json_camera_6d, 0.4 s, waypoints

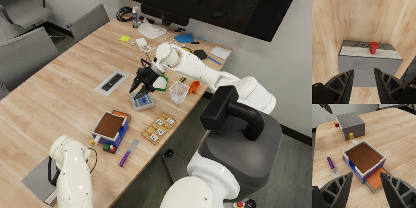R -105 -47 960, -66 71 25, -52 -67 53, 42. L -354 269 769, -40 51 77, -41 65 -64, 33. Camera 956, 1 -63 -78
{"right": {"position": [-0.105, -0.047, 0.960], "rotation": [-0.547, -0.219, -0.808, -0.519, -0.669, 0.533], "gripper": 0.042}, "left": {"position": [-0.354, 0.269, 0.769], "rotation": [0.819, 0.572, 0.047, -0.414, 0.646, -0.641], "gripper": 0.033}}

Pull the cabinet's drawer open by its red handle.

{"right": {"position": [-0.105, -0.047, 0.960], "rotation": [-0.546, -0.220, -0.808, -0.519, -0.668, 0.533], "gripper": 0.042}, "left": {"position": [-0.367, 0.304, 0.791], "rotation": [0.790, 0.567, -0.236, -0.540, 0.458, -0.706], "gripper": 0.033}}
